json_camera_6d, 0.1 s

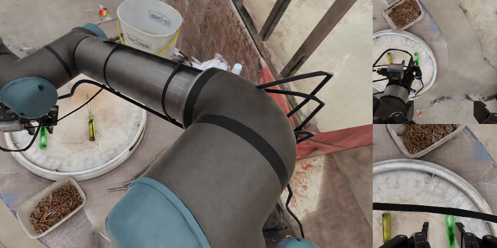R -401 15 693, -12 52 85, -98 9 -19, 42. L -463 -26 352, -23 3 97, -96 16 -23, 87. Camera 759, 13 -49 -86
{"right": {"position": [-0.401, 0.015, 0.693], "rotation": [0.174, 0.852, -0.494, -0.978, 0.090, -0.190], "gripper": 0.042}, "left": {"position": [-0.463, -0.026, 0.352], "rotation": [0.158, 0.987, 0.007, -0.961, 0.156, -0.230], "gripper": 0.087}}

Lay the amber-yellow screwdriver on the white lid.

{"right": {"position": [-0.292, -0.007, 0.725], "rotation": [-0.124, 0.843, -0.524, -0.984, -0.171, -0.042], "gripper": 0.042}, "left": {"position": [-0.463, -0.026, 0.352], "rotation": [0.158, 0.987, 0.007, -0.961, 0.156, -0.230], "gripper": 0.087}}
